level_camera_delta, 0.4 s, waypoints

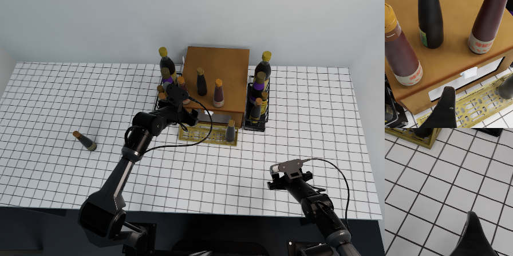R 224 870 242, -19 73 66, 97 3 24, 50. L -81 725 431, 43 67 61, 82 -2 -57, 69. Camera 1029, -9 90 43, 100 10 0

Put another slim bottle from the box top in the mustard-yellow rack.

R530485468488506496501 L536482529507508495501
